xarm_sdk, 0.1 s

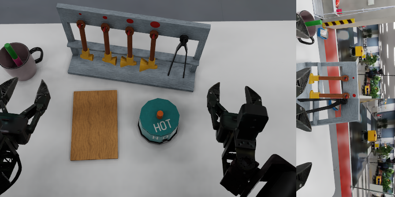R 499 -241 160, 94 -15 -30, -16 -99 0, 66. L 513 267 162, 97 -12 -20, -12 -99 -1, 61. Camera 147 2 865, 41 -4 -91, -2 -100 3
right.set_servo_cartesian([499.1, -240.7, 159.5, -179.3, -72.3, -10.0])
right.set_gripper_position(587)
left.set_servo_cartesian([512.6, 266.9, 161.8, -178.1, -78.6, -8.8])
left.set_gripper_position(542)

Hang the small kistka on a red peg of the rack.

right.set_servo_cartesian([489.4, -262.9, 163.6, -180.2, -72.3, -9.1])
right.set_gripper_position(603)
left.set_servo_cartesian([496.4, 283.2, 163.0, -178.2, -78.3, -8.9])
left.set_gripper_position(578)
